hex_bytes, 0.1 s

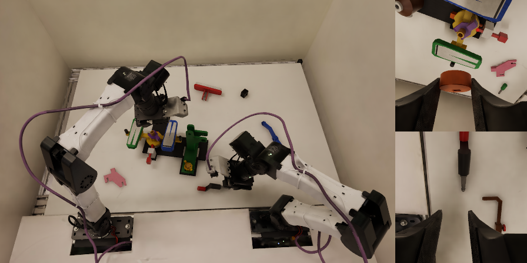R 116 838 289, -48 88 -2, -6 0 100, 35. L -179 718 470, 8 97 22, 11 21 -97, 39. Camera 945, -1 86 51, 100 1 0

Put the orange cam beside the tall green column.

80080080080080080092E8458B68747A37F07A9AF0
